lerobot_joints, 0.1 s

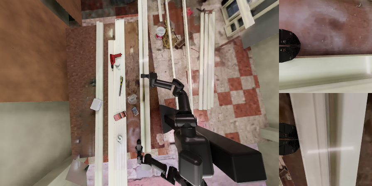R joints 22 -47 -25 -81 2 69 32, 134 -748 20, -6 -37 -93, -9 -92 37, 0. L joints -15 25 -35 -97 -43 28 -81, 385 103 26, -2 -34 -94, -100 9 -1, 0. Camera 318 -407 1231, -1 -8 -100, -99 12 0
{"right_j1.pos": 21.7, "right_j2.pos": -47.4, "right_j3.pos": -24.5, "right_j4.pos": -81.0, "right_j5.pos": 2.2, "right_j6.pos": 68.9, "right_j7.pos": 31.9, "right_grip.pos": 0, "left_j1.pos": -15.4, "left_j2.pos": 24.8, "left_j3.pos": -34.8, "left_j4.pos": -97.4, "left_j5.pos": -42.6, "left_j6.pos": 27.9, "left_j7.pos": -80.6, "left_grip.pos": 0}

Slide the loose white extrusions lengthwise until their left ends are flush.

{"right_j1.pos": 20.2, "right_j2.pos": -47.8, "right_j3.pos": -23.9, "right_j4.pos": -80.5, "right_j5.pos": 2.1, "right_j6.pos": 68.2, "right_j7.pos": 31.9, "right_grip.pos": 0, "left_j1.pos": -15.4, "left_j2.pos": 24.8, "left_j3.pos": -34.8, "left_j4.pos": -97.4, "left_j5.pos": -42.6, "left_j6.pos": 27.9, "left_j7.pos": -80.6, "left_grip.pos": 0}
